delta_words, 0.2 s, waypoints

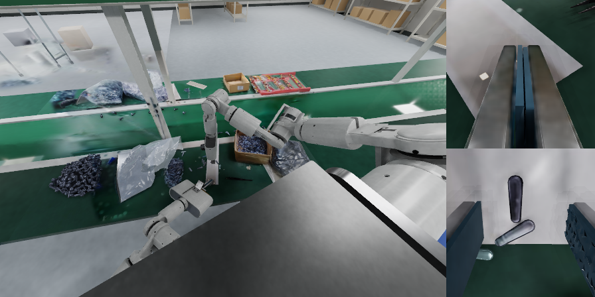R -54 654 464, 0 100 0, 1 0 100, 41. L -63 675 336, 51 47 72, 81 1 -58, 0. Base. Head -28 52. Camera 689, 0 78 63, 100 0 0

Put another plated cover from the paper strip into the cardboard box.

R left 5 down 3 near 2 tipaway 0 close 21 L right 0 tipnear 1 B500500499
